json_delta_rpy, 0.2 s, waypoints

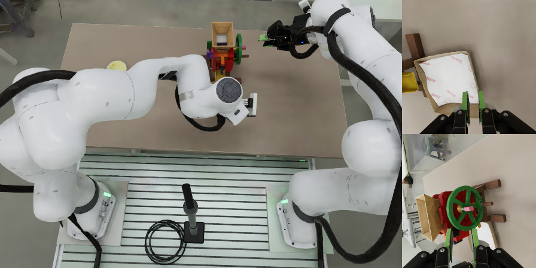R 521 -227 225, 25 74 -62, -12 -61 -78, 30. L 324 -77 72, 34 2 -94, -94 -5 -34, 18. Camera -204 -17 1076, 38 0 -92, 4 -100 1

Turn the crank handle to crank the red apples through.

{"right": {"position": {"x": 12.2, "y": -5.5, "z": -29.1}, "rotation": {"roll": 7.7, "pitch": -3.3, "yaw": 5.3}}, "left": {"position": {"x": -0.2, "y": 0.2, "z": -0.1}, "grip": 0.20}}
